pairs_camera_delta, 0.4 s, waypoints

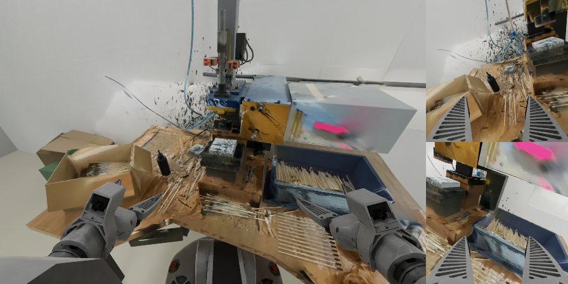R 309 150 490, 5 -19 98, 94 -31 -10, 119. L -216 141 507, 4 -19 98, 95 32 3, 119. Base. Camera 588, -1 -85 -53

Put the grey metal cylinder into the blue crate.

R: position x=+21 y=+10 z=-1 rotation rx=-0.6 ry=+2.7 rz=+4.6 grip=-6 | L: position x=+0 y=+0 z=+0 | base forward=+0 left=+0 turn_left=+0.0
